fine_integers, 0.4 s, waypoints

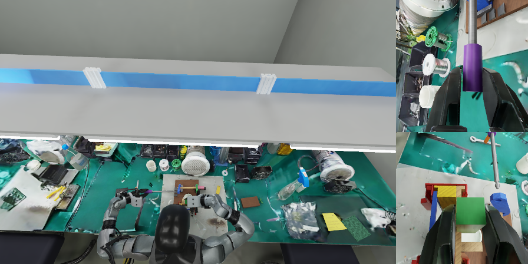R 213 -6 196, 7 81 -59, 95 12 28, 21. L 267 239 135, 56 -65 -51, -71 -6 -70, 18. Camera -48 -66 1090, 64 3 -76, 7 -100 2
21273,-641,19642,-14828,-19301,-10453,2059,26685,23912,13532,-16581,21148,-15267,1792

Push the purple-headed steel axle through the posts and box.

22363,-604,20619,-14735,-19090,-11602,0,26686,23897,13557,-16576,21135,-15283,0
